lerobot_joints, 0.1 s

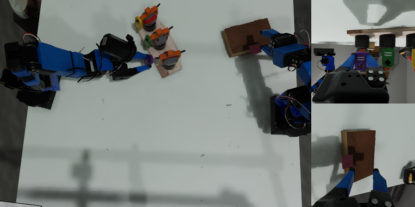R joints 72 -47 70 32 3, 174 -246 100, 53 22 -82, 76 31 57, 32. L joints -26 4 56 -36 94, 97 56 67, 29 -86 -43, 94 33 -2, 22. Camera -118 1 722, 16 2 -99, 12 -99 0
{"right_j1.pos": 72.1, "right_j2.pos": -47.5, "right_j3.pos": 70.4, "right_j4.pos": 31.7, "right_j5.pos": 3.1, "right_grip.pos": 28, "left_j1.pos": -26.2, "left_j2.pos": 4.5, "left_j3.pos": 56.4, "left_j4.pos": -35.9, "left_j5.pos": 93.7, "left_grip.pos": 19}

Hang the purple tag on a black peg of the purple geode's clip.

{"right_j1.pos": 72.1, "right_j2.pos": -47.5, "right_j3.pos": 70.4, "right_j4.pos": 31.7, "right_j5.pos": 3.1, "right_grip.pos": 29, "left_j1.pos": -26.5, "left_j2.pos": 6.6, "left_j3.pos": 53.6, "left_j4.pos": -36.1, "left_j5.pos": 93.5, "left_grip.pos": 0}
